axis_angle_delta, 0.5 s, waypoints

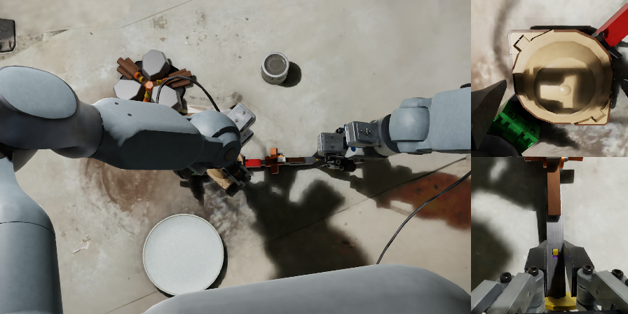R 331 -192 18, 4 48 -88, 100 -10 0, 15. L 349 12 25, 5 -6 -100, -77 -64 0, 99. Camera 117 19 1204, 20 -3 -98, -14 -99 0

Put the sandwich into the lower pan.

right position: 0.0 0.0 0.0; rotation: 0.98 0.17 0.10 0.1; gripper: 0.8
left position: 0.1 0.0 0.0; rotation: -0.12 -0.59 -0.80 0.4; gripper: 8.3
